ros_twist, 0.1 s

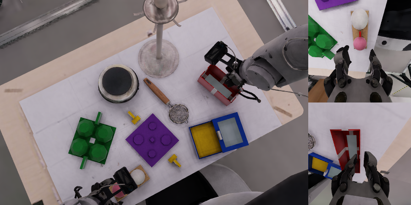R 348 -322 64, 24 9 -97, 35 -94 0, 20. L 185 183 77, 3 -30 -95, -99 -12 0, 57. Camera 230 20 1024, 16 -8 -98, -46 -89 0

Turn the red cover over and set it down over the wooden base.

right_twist: {linear: {x: 0.005, y: 0.003, z: 0.006}, angular: {x: 0.00, y: 0.00, z: 0.00}}
right_gripper: {position: 0.000}
left_twist: {linear: {x: 0.000, y: 0.000, z: 0.000}, angular: {x: 0.00, y: 0.00, z: 0.00}}
left_gripper: {position: 0.056}
